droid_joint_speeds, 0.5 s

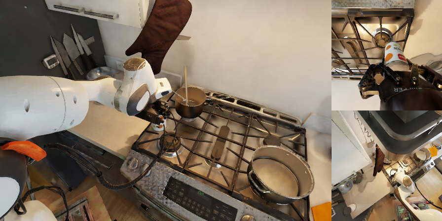R joints 15 -9 12 -132 0 144 -1, 518 257 184, 30 14 -94, -45 89 -1, 74. Camera 214 -251 788, 40 59 -70, 82 -57 -1

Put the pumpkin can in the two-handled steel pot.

[-0.06, 0.01, -0.17, 0.06, 0.07, -0.05, -0.28, 0.61]
